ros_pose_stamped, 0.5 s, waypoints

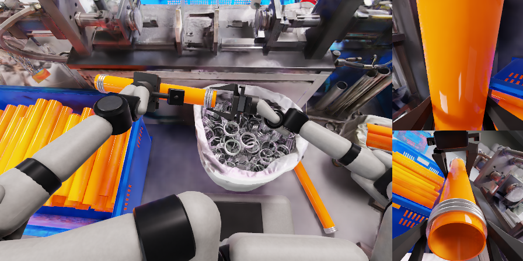R 418 122 596, 16 99 1, 83 -14 54, 60. L 446 298 597, 61 -8 -79, -78 12 -61, 45. Camera 80 140 1131, 40 4 -92, 3 -100 -3
right_pose: {position: {x: 0.4183, y: 0.1220, z: 0.5957}, orientation: {x: -0.384, y: -0.590, z: -0.648, w: 0.289}}
right_gripper: {position: 0.0598}
left_pose: {position: {x: 0.4455, y: 0.2980, z: 0.5972}, orientation: {x: -0.615, y: 0.718, z: -0.243, w: 0.216}}
left_gripper: {position: 0.0448}

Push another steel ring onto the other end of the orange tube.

right_pose: {position: {x: 0.4188, y: 0.1220, z: 0.5964}, orientation: {x: -0.385, y: -0.590, z: -0.648, w: 0.289}}
right_gripper: {position: 0.0762}
left_pose: {position: {x: 0.4456, y: 0.2978, z: 0.5972}, orientation: {x: -0.615, y: 0.718, z: -0.243, w: 0.216}}
left_gripper: {position: 0.0002}
